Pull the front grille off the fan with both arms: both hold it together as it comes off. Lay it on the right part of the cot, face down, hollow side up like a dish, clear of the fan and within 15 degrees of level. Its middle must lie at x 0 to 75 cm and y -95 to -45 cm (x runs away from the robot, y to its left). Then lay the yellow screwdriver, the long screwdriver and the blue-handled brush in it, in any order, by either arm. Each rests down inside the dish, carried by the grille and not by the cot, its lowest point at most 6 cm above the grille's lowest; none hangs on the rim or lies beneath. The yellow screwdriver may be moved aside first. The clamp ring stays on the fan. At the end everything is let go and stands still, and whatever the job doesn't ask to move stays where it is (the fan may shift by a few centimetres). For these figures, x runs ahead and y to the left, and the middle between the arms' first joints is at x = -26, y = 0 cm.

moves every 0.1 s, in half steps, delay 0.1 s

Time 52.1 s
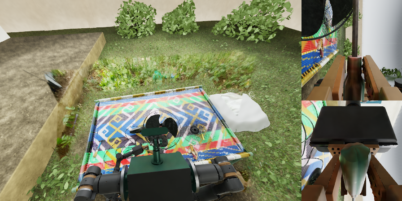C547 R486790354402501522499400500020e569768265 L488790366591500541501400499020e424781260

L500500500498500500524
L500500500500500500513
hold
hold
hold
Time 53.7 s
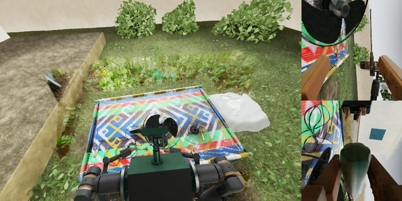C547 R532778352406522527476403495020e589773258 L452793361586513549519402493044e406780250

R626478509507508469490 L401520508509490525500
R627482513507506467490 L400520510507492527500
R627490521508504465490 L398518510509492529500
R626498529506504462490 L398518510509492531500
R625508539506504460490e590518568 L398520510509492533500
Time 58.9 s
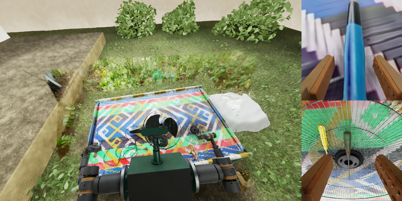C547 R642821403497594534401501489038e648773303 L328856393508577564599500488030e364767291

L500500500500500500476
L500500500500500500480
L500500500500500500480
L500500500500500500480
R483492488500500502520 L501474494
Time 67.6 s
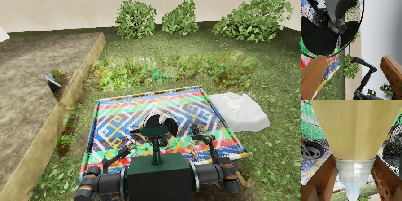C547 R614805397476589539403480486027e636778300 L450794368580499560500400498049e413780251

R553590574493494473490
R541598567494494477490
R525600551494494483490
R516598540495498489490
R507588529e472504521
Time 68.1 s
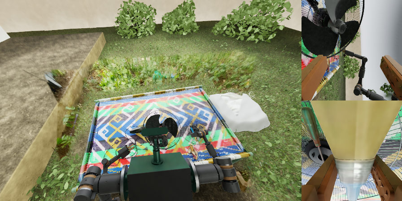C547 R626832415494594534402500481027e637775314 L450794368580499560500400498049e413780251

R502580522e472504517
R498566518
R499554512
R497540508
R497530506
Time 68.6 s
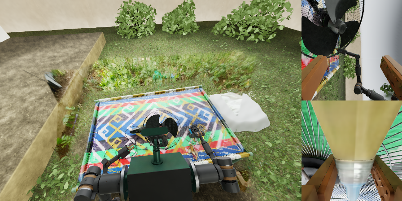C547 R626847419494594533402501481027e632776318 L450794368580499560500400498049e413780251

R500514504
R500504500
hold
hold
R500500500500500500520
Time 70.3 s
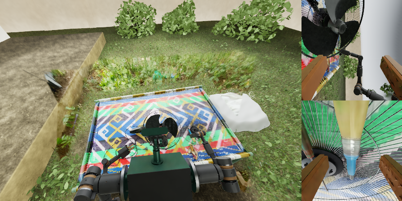C547 R626834415494594533402501481046e635776314 L450794368580499560500400498049e413780251

R500428464
R500436466
R497446468
R497452472
R498474484
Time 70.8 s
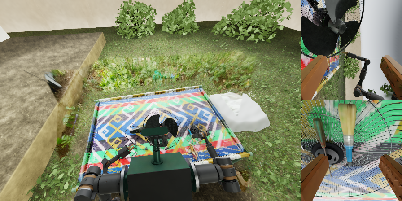C547 R626819406494594533402501481046e638776309 L450794368580499560500400498049e413780251

R500494496
R500500500
hold
hold
hold
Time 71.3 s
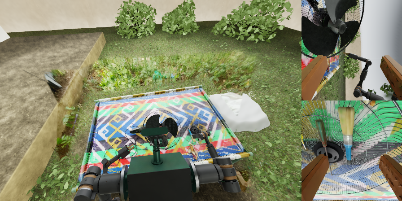C547 R625817405494594534402501481046e638776308 L450794368580499560500400498049e413780251

hold
hold
hold
hold
hold
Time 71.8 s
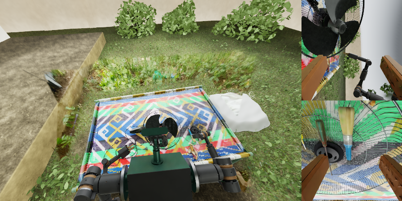C547 R625817405494594534402501481046e638776308 L450794368580499560500400498049e413780251

hold
hold
hold
hold
hold
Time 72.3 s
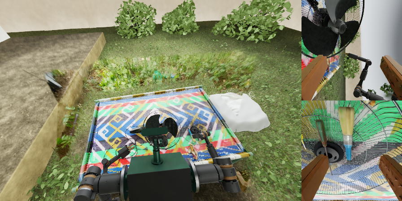C547 R625817405494594534402501481046e638776308 L450794368580499560500400498049e413780251

done
